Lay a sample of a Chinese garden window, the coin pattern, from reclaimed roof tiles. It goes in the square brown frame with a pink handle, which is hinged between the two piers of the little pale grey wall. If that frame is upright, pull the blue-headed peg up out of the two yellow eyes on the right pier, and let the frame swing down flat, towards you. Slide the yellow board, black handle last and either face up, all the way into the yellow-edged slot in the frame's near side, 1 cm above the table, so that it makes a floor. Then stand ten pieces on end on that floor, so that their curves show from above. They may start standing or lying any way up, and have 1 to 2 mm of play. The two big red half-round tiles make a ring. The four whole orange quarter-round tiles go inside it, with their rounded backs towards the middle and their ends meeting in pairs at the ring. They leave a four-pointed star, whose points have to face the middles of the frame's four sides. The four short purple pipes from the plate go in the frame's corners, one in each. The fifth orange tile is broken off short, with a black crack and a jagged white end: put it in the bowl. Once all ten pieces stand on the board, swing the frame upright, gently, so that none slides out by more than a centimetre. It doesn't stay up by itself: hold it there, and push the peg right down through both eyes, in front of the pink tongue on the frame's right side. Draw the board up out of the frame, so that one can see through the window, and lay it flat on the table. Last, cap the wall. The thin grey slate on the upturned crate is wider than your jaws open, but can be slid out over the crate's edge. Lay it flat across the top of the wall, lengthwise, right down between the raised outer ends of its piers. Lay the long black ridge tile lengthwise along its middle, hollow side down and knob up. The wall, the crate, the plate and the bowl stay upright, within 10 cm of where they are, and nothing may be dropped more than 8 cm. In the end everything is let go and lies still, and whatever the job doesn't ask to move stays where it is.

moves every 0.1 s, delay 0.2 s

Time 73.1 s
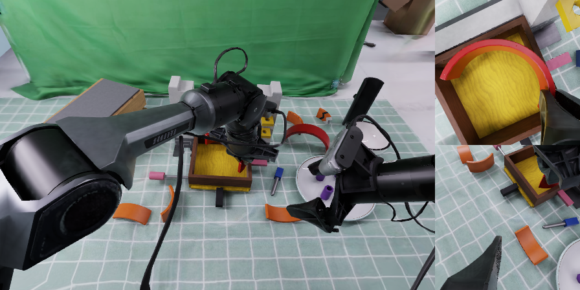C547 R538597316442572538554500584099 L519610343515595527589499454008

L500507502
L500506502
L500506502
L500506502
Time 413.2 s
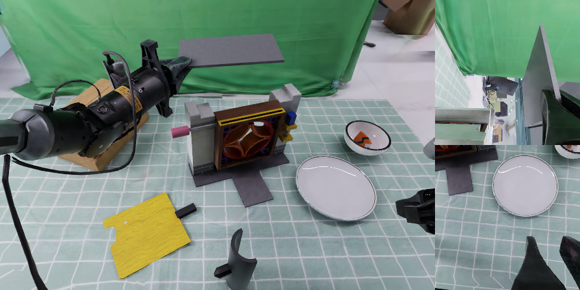C547 R574584302493585553599501512032 L487559362558495581492400500005

L510468463504492499496
L506482473502494499496
L510501477499494501496
L515515478497494501496
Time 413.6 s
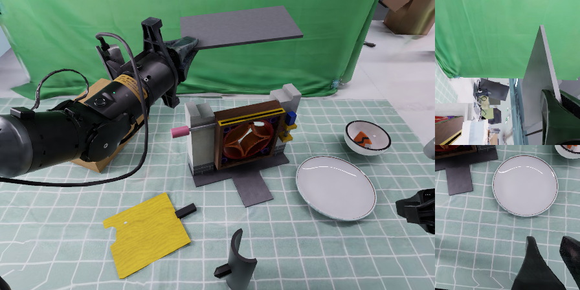C547 R574584302493585553599501512032 L491546352552489585491401493005

L513515482498495502496
L510520486498495503496
L508522489500494504496
L506520492501494503496
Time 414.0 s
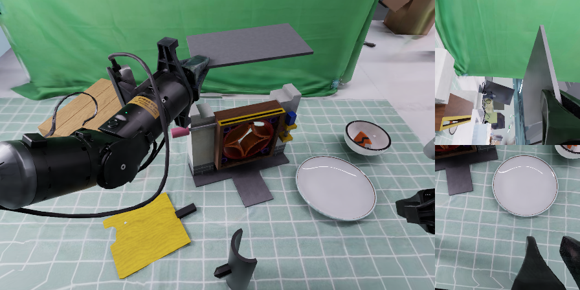C547 R574584302493585553599501512032 L495551347547495588492400498005

L505523494500494505496
L503521495501494505496
L502518495501495506496
L502515496502496505496
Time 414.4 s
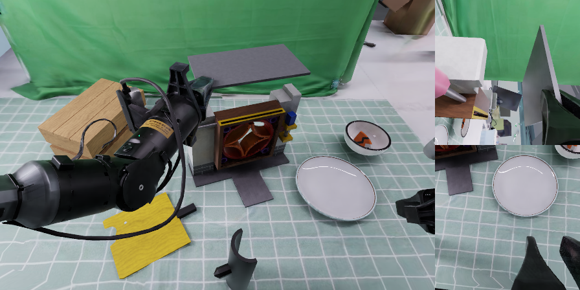C547 R574584302493585553599501512032 L497560344541500591496400501005

L502511497502497505496
L501508497502497504496
L501506496502497504496
L500505496502498504496
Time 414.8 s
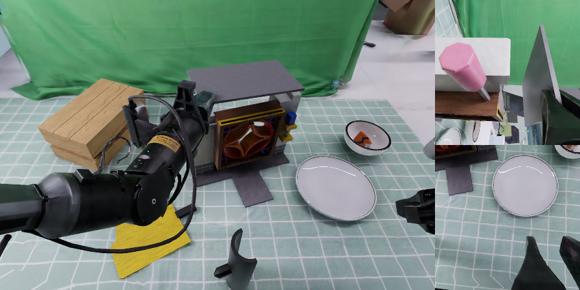C547 R574584302493585553599501512032 L497566343537503593500400503005

L500505497502498504496
L500506497502498504496
L501505497502499503496
L501502497502499503496
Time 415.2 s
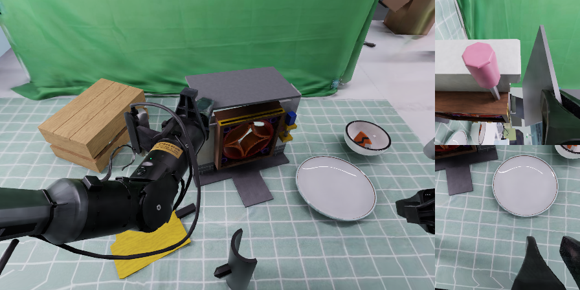C547 R574584302493585553599501512032 L497569342534505594504400504005

L501499498503500502496
L502497498503500502496
L502496498503500501496
L502496498503501501496
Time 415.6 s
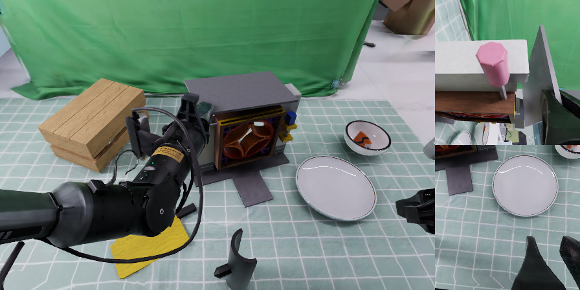C547 R574584302493585553599501512032 L497571342533506594505400504005

L502496499503501501496
L501497499
L502498499
L502499499
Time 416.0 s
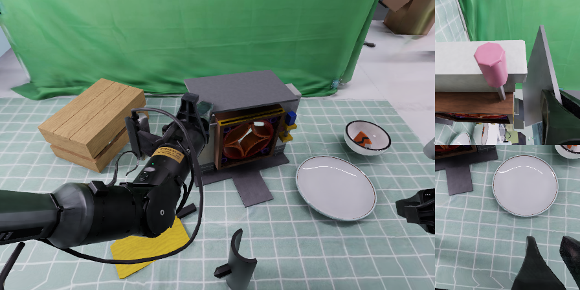C547 R574584302493585553599501512032 L497570342532505594505400503005

hold
hold
hold
hold
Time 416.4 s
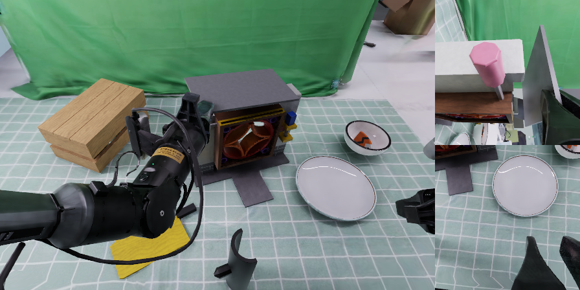C547 R574584302493585553599501512032 L497570341533504594505400502005

hold
L500505500
L501510500
L502512500
L502511501
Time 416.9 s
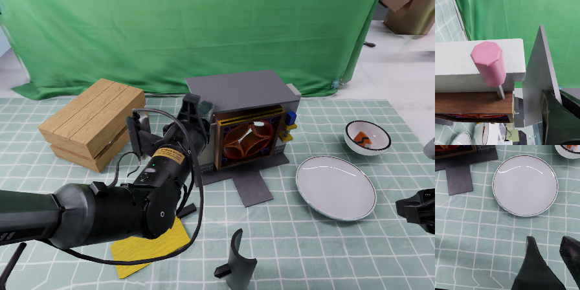C547 R574584302493585553599501512032 L497571341533504594507400501005

L502508501
L502505501
L503503501
L504501501
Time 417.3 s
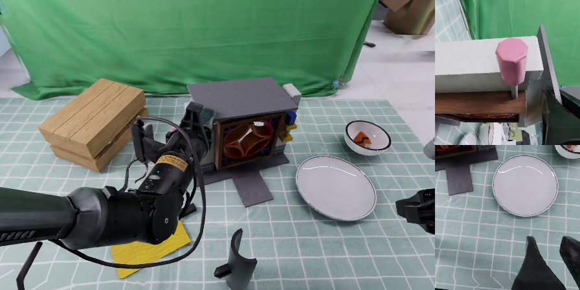C547 R574584302493585553599501512032 L498574342533504594508400501005

L505500502
L505500503
L505500503
L504500503500500497496
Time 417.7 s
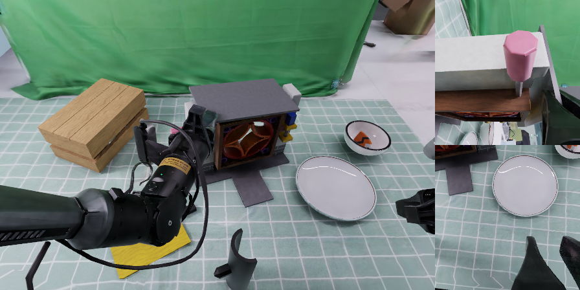C547 R574584302493585553599501512032 L499576342534504594507400501005

L503501502500500497496
L502502502500500497496
L502502501500500497496
L502502501500500497496
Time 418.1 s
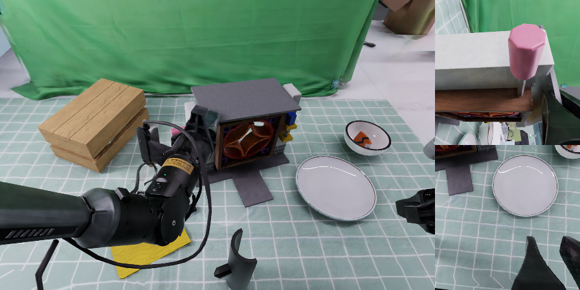C547 R574584302493585553599501512032 L500576342533503594506400501005

L502502500500500497496
L502502500500501497496
L502502500500501497496
L501502500500501497496
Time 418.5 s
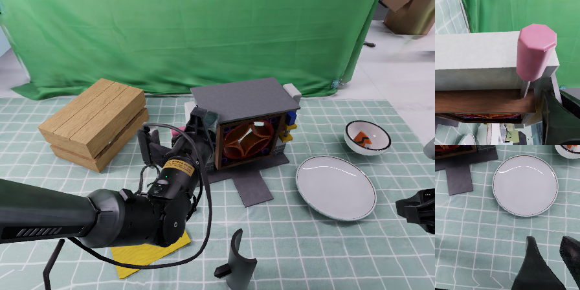C547 R574584302493585553599501512032 L500577342533502594505400500005

L501503499
L501503499
L500504500500501498496
L500504500
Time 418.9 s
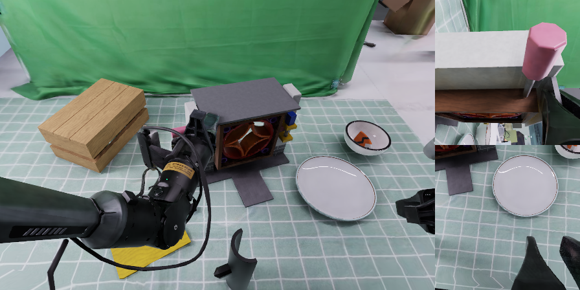C547 R574584302493585553599501512032 L500578342533501594503400500005

L499505500500500497496
L499505500
L499504500
L499503500
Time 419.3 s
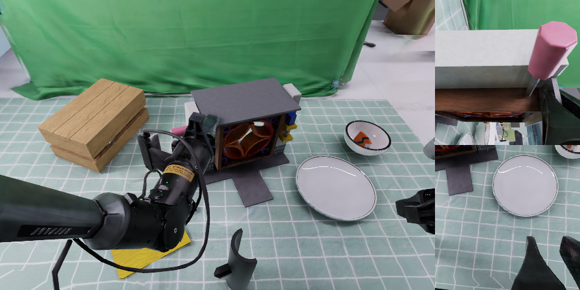C547 R574584302493585553599501512032 L500579342533499594501400499005

L499503500
L499502500
L499502500
hold
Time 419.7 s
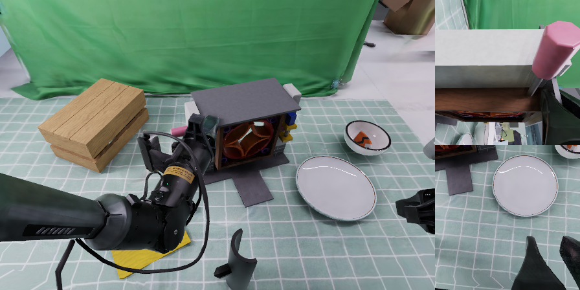C547 R574584302493585553599501512032 L500579342533499594500400499005

hold
L499501500499500500514
L499501500499500500510
L500501500499500500507
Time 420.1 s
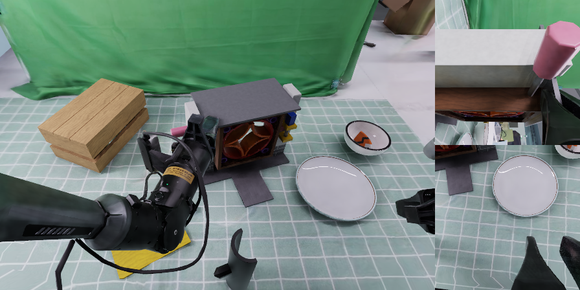C547 R574584302493585553599501512032 L500579342533499594500400499006

hold
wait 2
L498501494
L496501487
L494501482
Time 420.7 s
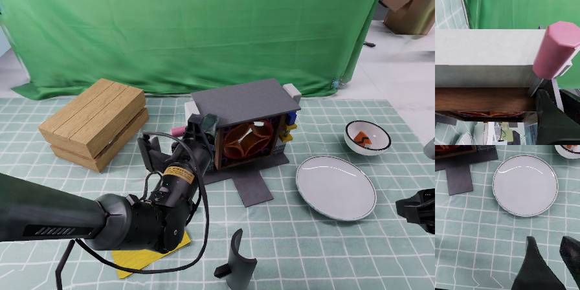C547 R574584302493585553599501512032 L500579342533499594499400499015

L493500481
L489500480499499501500
L486500479497498501500
L472505484491495503500
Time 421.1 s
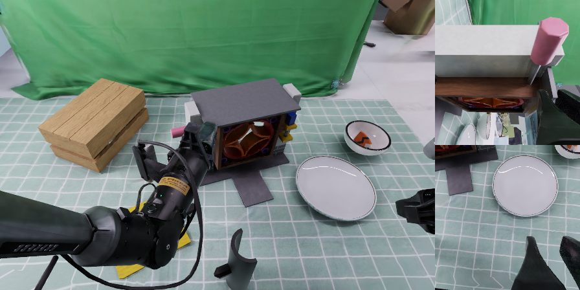C547 R574584302493585553599501512032 L499580336535500594500400500015

L459511489485492504500
L450522487479491504506
L446529483475491503506
L453538474469494498507
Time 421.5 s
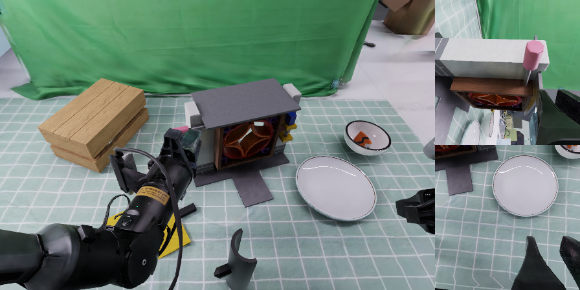C547 R574584302493585553599501512032 L490579330531509595501400509016

L462544467465497493505
L479547461462501487506
L492547457461503483500
L504542455461503480500
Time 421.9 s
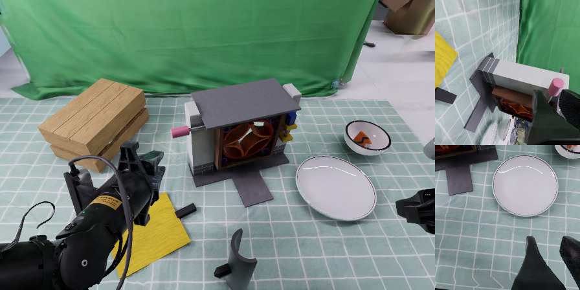C547 R574584302493585553599501512032 L474589322525537589494409540024

L510538453461502478500
L513532452461500478505
L514528451460499478505
L514523449459497480500
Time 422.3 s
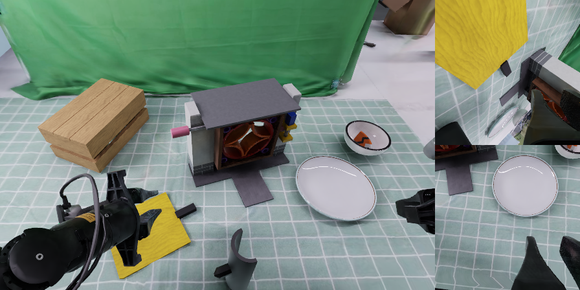C547 R574584302493585553599501512032 L474602309538563568478435573027

L513519446458496482500
L512515445458497486500
L512510446458497487500
L514503450457497487506
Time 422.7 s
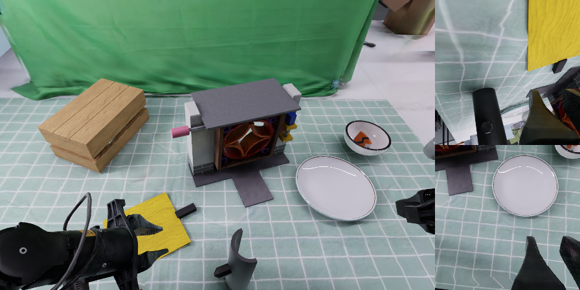C547 R574584302493585553599501512032 L478609296551575543465472589031

L518497455457497486506
L526488468458498483500
L532481479459498480500
L537477499466497476500
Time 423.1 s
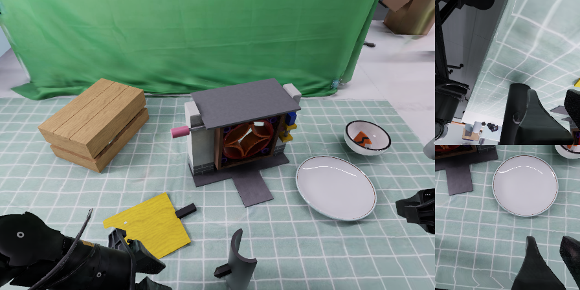C547 R574584302493585553599501512032 L482611279562578508461523589036

L539476514472496474500
L533479521482496477500
L525483522488496481500
L515488514493497488500
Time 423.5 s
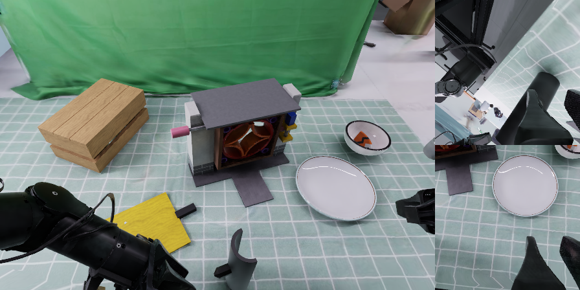C547 R574584302493585553599501512032 L492607279578561485467561572036

L509491506496499492500
L506493501497500495500
L504494500497500496500
L504494500497500496500
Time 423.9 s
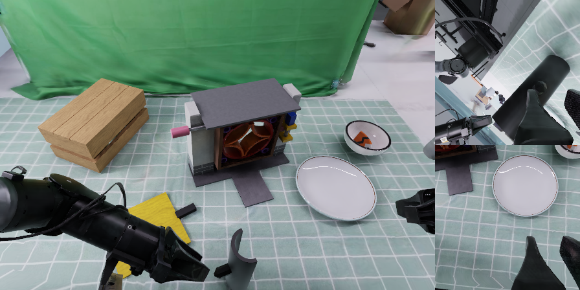C547 R574584302493585553599501512032 L496606284584552484471568568036

L504494501497500496500
L503495501498500497500
L502497501
hold
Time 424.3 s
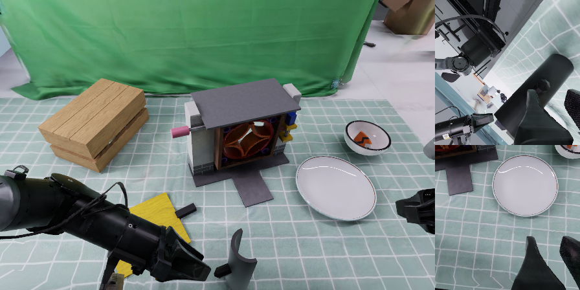C547 R574584302493585553599501512032 L497605283585550483472569567036

hold
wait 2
L506505500
L511508500500499499500
L512509500
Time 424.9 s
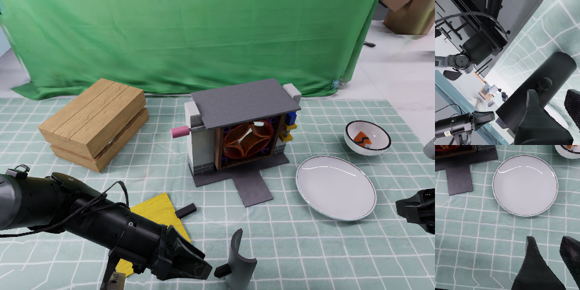C547 R574584302493585553599501512032 L498604284586548483474570566036

L511510500
L509511500
L508511499
L505508499
